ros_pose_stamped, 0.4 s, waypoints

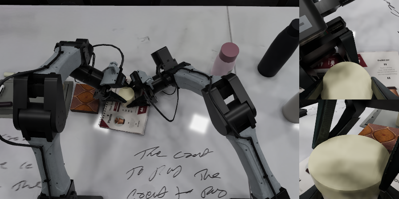R 351 129 39, -42 88 -23, 91 42 -1, 49. L 351 135 84, -17 -80 -58, -98 21 0, 51. Camera -47 33 900, 42 2 -91, 2 -100 -1
right_pose: {position: {x: 0.3509, y: 0.1288, z: 0.0393}, orientation: {x: -0.424, y: -0.659, z: -0.328, w: 0.527}}
right_gripper: {position: 0.0486}
left_pose: {position: {x: 0.3515, y: 0.1353, z: 0.0843}, orientation: {x: 0.558, y: -0.691, z: 0.288, w: 0.358}}
left_gripper: {position: 0.0509}

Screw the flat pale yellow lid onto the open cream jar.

right_pose: {position: {x: 0.3492, y: 0.1307, z: 0.0402}, orientation: {x: -0.423, y: -0.657, z: -0.327, w: 0.531}}
right_gripper: {position: 0.0070}
left_pose: {position: {x: 0.3504, y: 0.1352, z: 0.0880}, orientation: {x: 0.562, y: -0.688, z: 0.284, w: 0.359}}
left_gripper: {position: 0.0764}
